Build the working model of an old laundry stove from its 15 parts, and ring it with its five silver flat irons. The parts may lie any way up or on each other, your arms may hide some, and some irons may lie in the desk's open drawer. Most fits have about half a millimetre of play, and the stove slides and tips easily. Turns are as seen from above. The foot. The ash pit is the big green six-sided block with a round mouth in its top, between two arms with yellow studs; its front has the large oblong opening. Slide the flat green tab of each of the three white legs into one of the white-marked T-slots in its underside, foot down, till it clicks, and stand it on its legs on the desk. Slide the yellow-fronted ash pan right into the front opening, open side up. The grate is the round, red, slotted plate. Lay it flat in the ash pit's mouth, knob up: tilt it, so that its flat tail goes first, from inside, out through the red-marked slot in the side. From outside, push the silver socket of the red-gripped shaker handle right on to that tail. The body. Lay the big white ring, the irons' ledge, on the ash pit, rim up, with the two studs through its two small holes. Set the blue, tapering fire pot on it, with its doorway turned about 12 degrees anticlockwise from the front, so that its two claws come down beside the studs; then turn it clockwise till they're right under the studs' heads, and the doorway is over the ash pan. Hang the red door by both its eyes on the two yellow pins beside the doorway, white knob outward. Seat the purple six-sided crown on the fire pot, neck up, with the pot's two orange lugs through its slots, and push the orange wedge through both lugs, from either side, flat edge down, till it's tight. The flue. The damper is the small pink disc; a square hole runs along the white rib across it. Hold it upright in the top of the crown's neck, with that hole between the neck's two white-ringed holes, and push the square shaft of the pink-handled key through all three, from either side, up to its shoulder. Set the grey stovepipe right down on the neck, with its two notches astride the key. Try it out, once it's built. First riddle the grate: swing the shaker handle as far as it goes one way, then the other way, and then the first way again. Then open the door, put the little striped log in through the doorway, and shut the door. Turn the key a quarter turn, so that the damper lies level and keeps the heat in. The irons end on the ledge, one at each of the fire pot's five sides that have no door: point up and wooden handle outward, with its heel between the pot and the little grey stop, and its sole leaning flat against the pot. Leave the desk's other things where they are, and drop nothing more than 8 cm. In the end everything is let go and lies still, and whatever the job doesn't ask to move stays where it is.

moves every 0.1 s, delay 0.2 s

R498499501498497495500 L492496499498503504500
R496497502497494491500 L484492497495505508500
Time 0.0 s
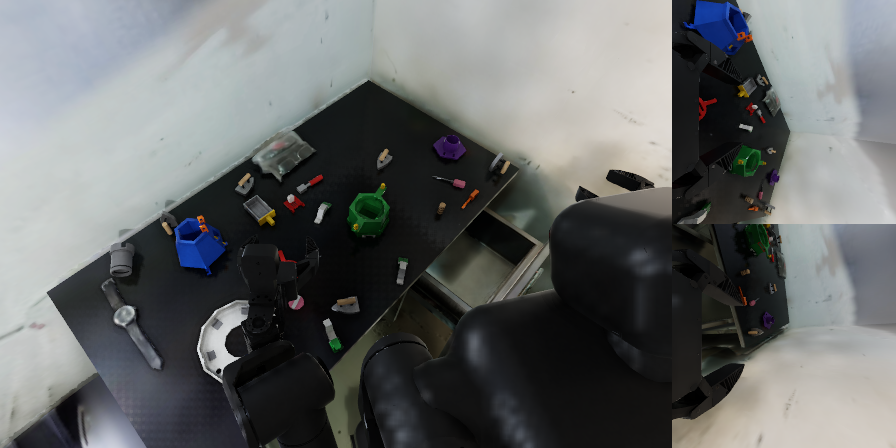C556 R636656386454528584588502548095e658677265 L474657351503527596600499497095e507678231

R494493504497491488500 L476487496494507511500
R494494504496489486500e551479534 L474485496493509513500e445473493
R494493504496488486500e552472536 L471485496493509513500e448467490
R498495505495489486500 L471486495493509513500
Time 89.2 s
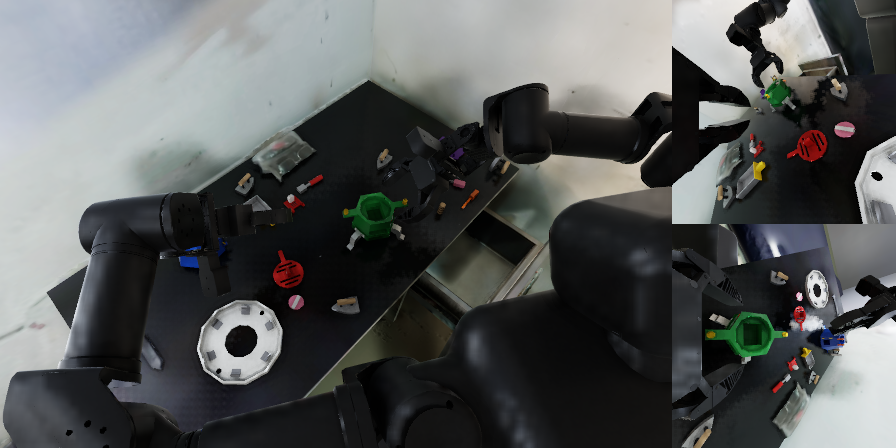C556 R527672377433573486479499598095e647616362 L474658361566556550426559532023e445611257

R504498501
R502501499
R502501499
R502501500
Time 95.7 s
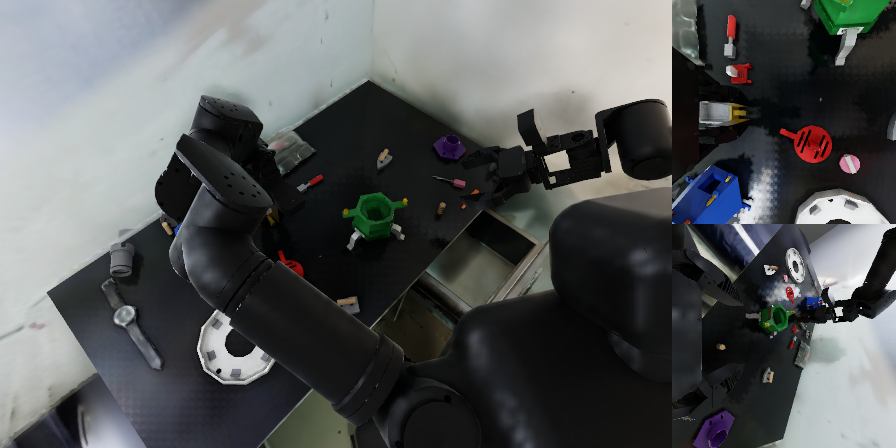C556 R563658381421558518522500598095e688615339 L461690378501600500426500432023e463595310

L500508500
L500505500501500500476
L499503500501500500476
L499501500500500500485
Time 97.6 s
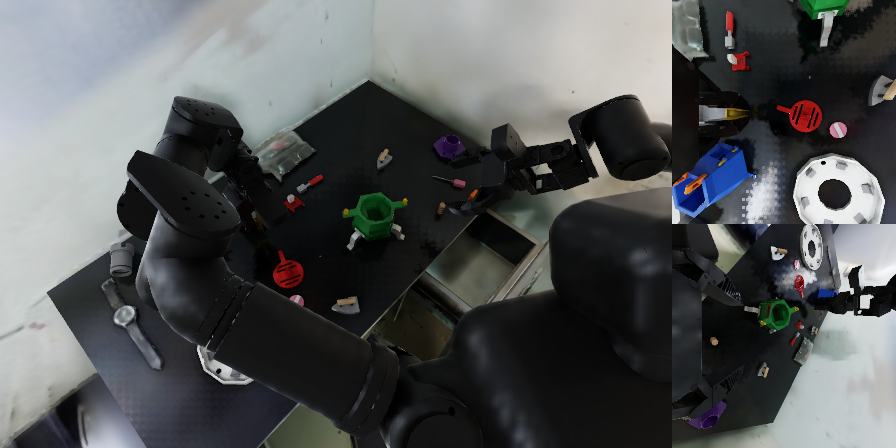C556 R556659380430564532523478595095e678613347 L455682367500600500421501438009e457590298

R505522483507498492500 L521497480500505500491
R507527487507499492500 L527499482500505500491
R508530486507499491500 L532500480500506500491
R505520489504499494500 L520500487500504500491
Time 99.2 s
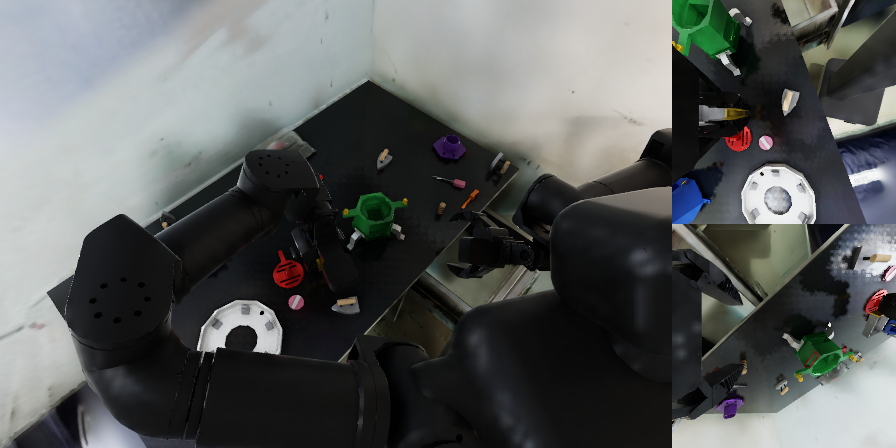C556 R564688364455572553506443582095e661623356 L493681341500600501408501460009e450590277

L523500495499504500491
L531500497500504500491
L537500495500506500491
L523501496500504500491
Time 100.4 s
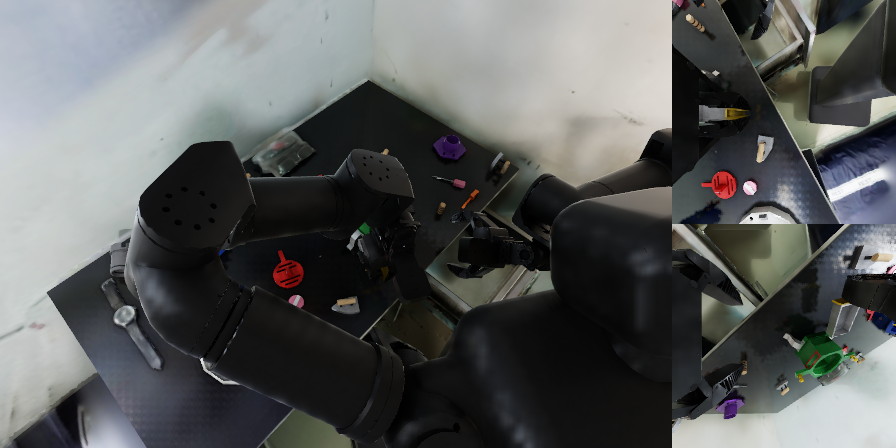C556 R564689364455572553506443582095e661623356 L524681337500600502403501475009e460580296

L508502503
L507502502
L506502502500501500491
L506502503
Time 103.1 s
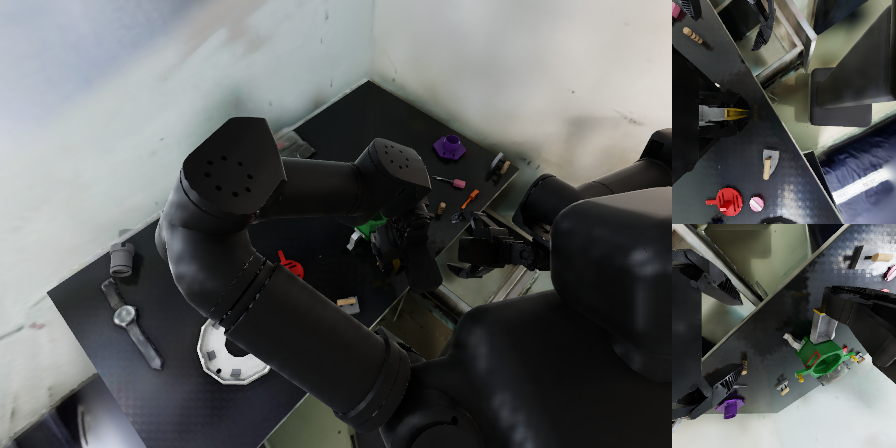C556 R564689364455572553506443582095e661623356 L530682341500600501402501479009e466579304

L499500502
L499501504
L499501506
L499501505
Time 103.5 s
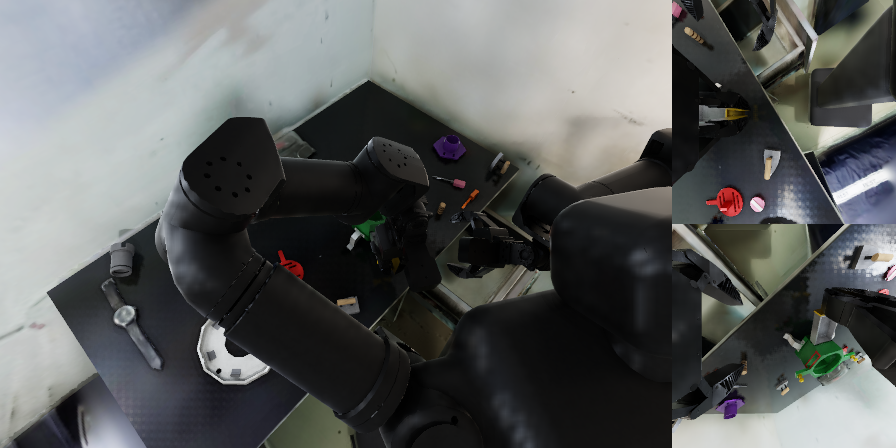C556 R564689364455572553506443582095e661623356 L529682342501600501402501479009e466579304

L499501503
hold
hold
hold
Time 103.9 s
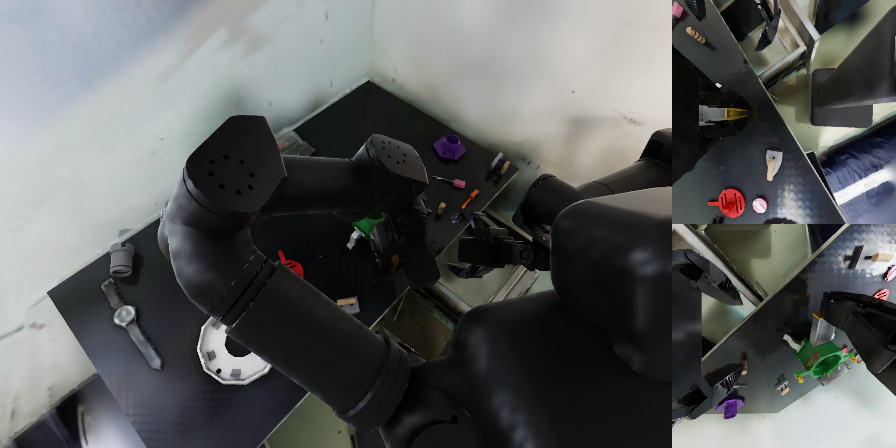C556 R564689364455572553506443582095e661623356 L529682344501600501402501479009e466579305

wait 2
L500500501
L500500501501501501491
L501500501
L501501501
L500502502
L499502502
L498501501
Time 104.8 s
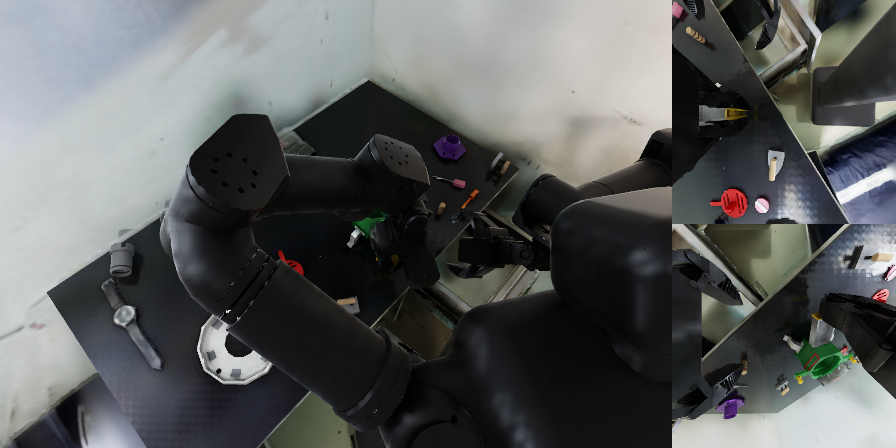C556 R564689364455572553506443582095e661623356 L529683344500600502402500480009e467579305

L498500500
L498499500
L497499500
L499498500
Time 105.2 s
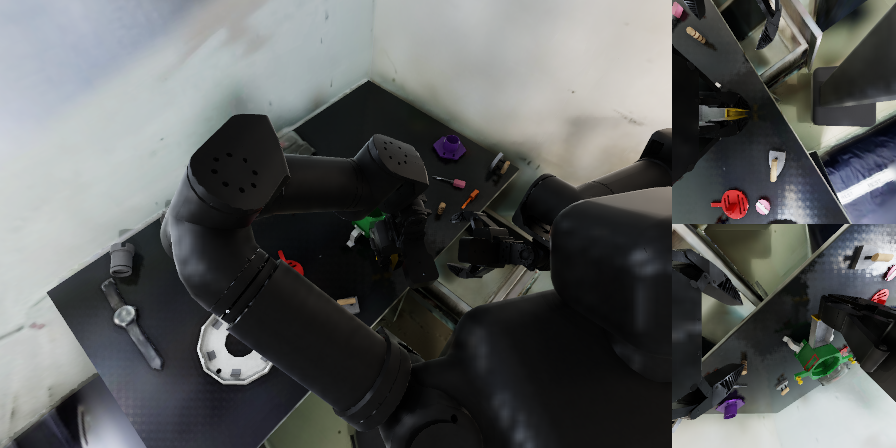C556 R564689364455572553506443582095e661623356 L529683345500600502402500480009e467579306

L500497500
L500498500
L500500500
hold
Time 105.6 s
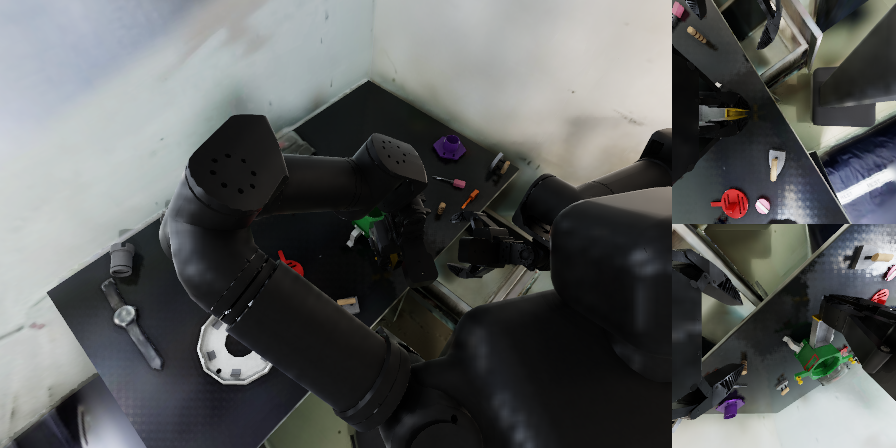C556 R564689364455572553506443582095e661623356 L529683345500600502402501480009e467579305

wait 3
L499500505
L498500510
L498499513499500500491
L498499513498500500491
L498499513498500500514
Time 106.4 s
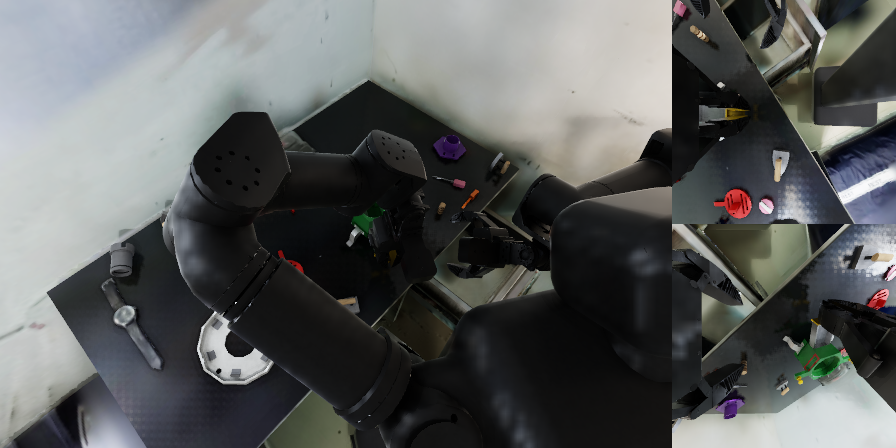C556 R564689364455572553506443582095e661623356 L528683347500600502402500480009e468579307

L498499513499500500505
L498499513
L498500512
L498500512
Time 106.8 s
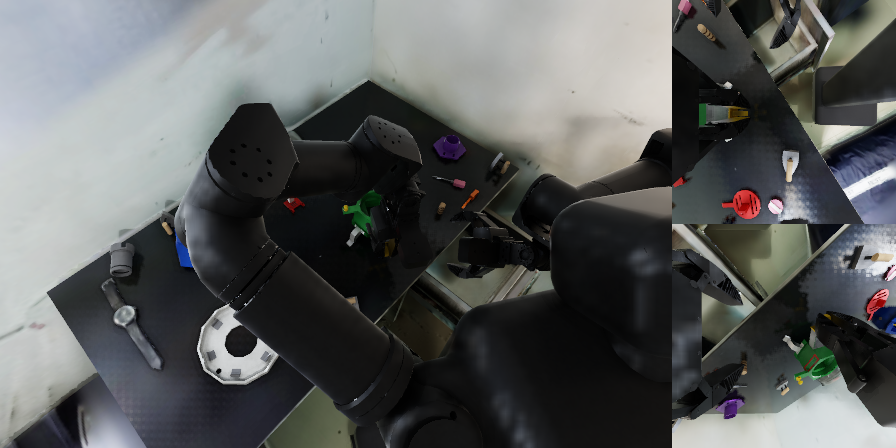C556 R564689364455572553506443582095e661623356 L527683353499600500402499480015e470580310

L498499512
L499499511
L499500509
L500500507
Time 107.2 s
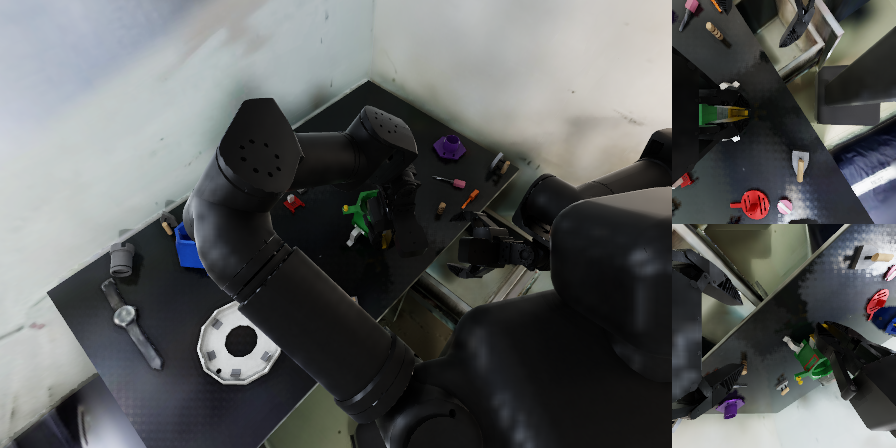C556 R564689364455572553506443582095e661623356 L526683358499600500402499480014e471581312

L500500504
L501499504
L500500505
L500500506
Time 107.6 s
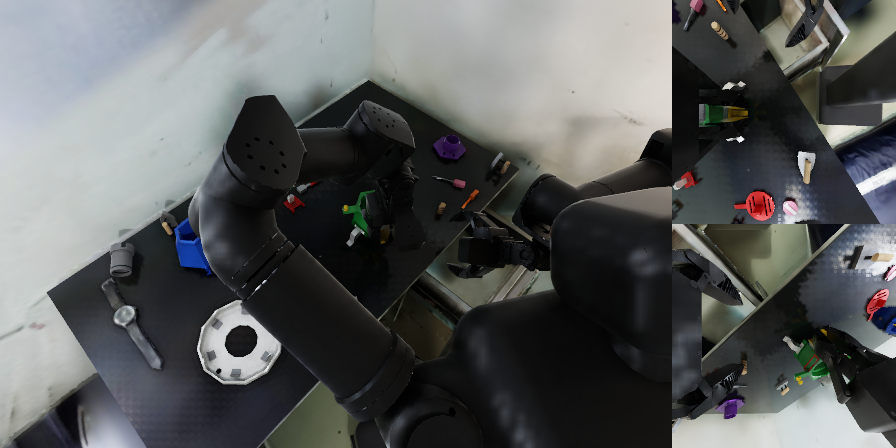C556 R564689364455572553506443582095e661623356 L525683361499600500402499480014e472581313

L500500504
L501499503
hold
hold
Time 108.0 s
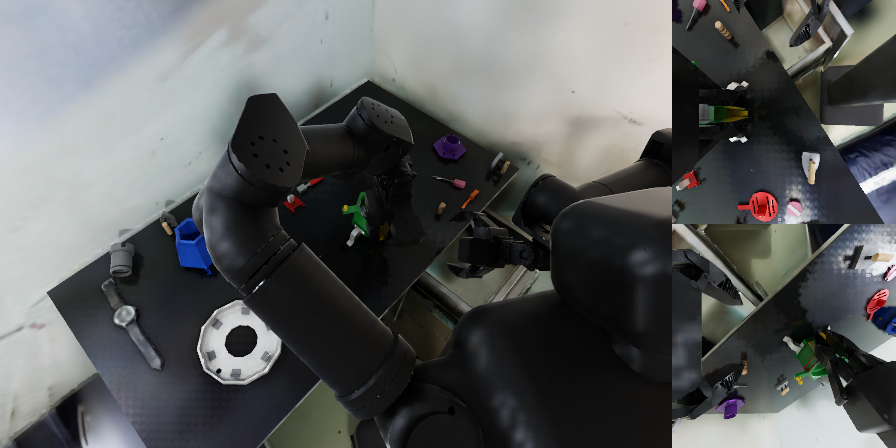C556 R564689364455572553506443582095e661623356 L525683363499600500402499480014e473582314

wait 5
L500500500500500500504
hold
L500496500
L500492500
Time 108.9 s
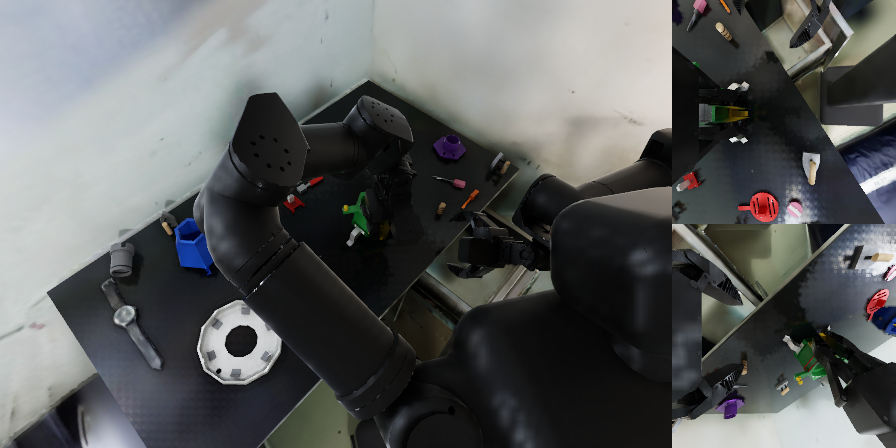C556 R564689364455572553506443582095e661623356 L525683363500600500402500480015e473581314

L497481499
L495472498502500501500
L483479494506498502505
L472491487508497503505
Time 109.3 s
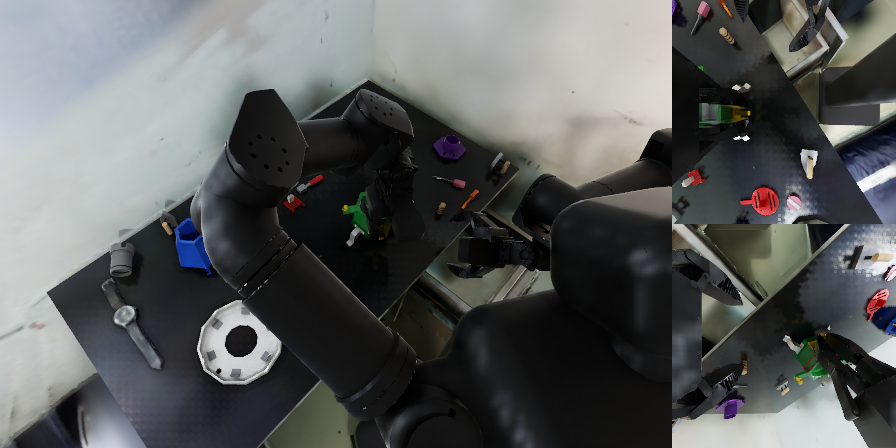C556 R564689364455572553506443582095e661623356 L525678363499600500402499480017e472580312

L474498486506497503500
L476502486506497503500
L471505485508497503500
L470506483507497503500
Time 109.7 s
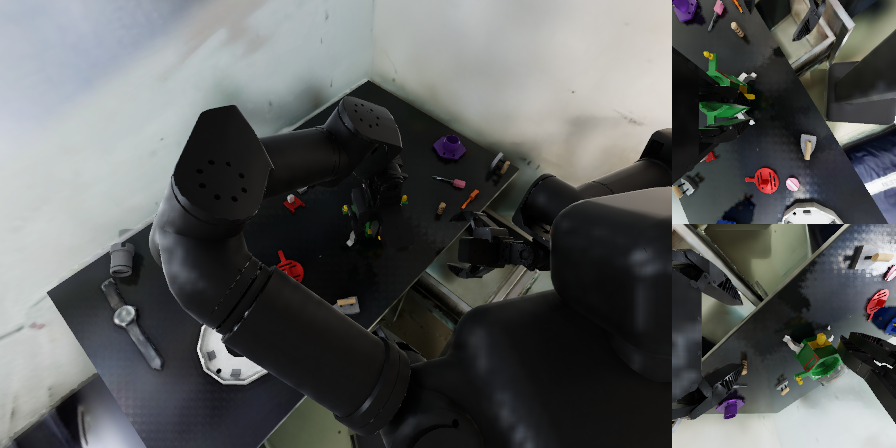C556 R564689364455572553506443582095e661623356 L516674359496599510403498476021e464578300

L471506483507496503500
L470506484508496503500
L472506483508497502500
L472506483508497502500e479538453
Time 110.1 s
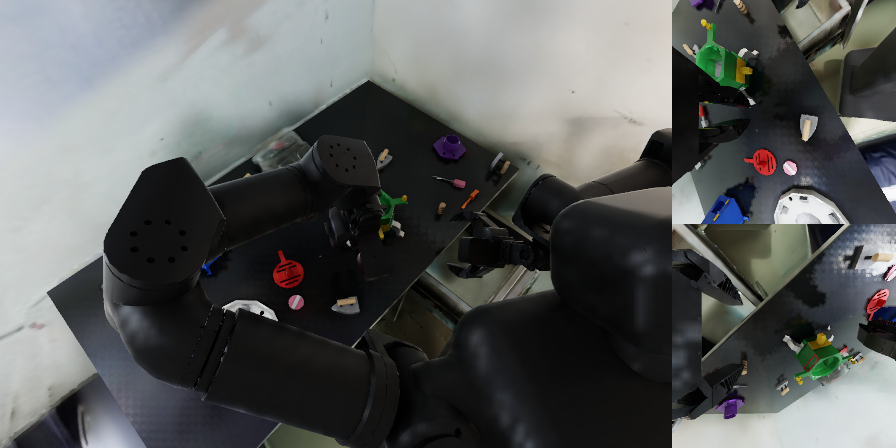C556 R564689364455572553506443582095e661623356 L503676354490597522404497472021e454584286

L471506483508496502500
L474506484508497501500
L476506485508498501500
L478506487507497500500
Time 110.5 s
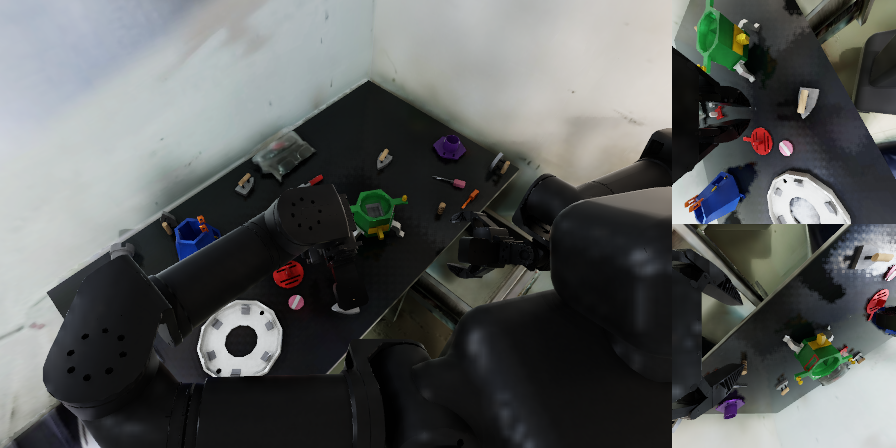C556 R564689364455572553506443582095e661623356 L490678347485593533406497467021e447601267

L483505490506497500500
L485502494506498501500
L491502496503499500500
L493504497502499500500
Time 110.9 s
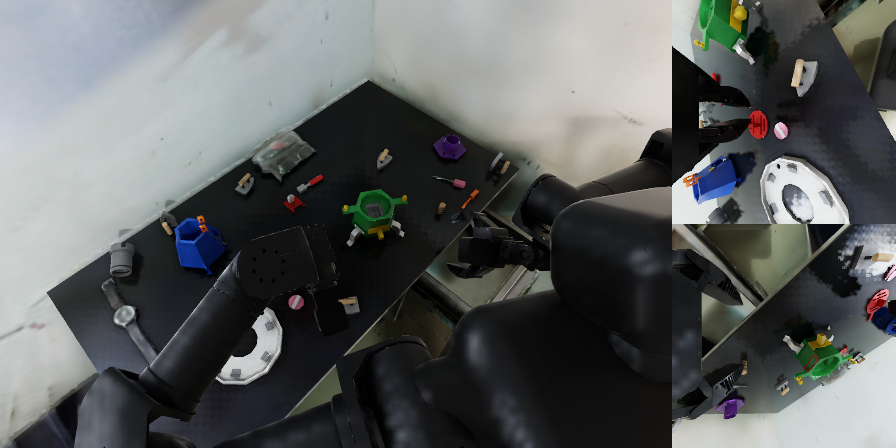C556 R564689364455572553506443582095e661623356 L481680343482589541407499463021e448626250

L491505498
L493506498502500500500
L494505499
L496505499501499500500
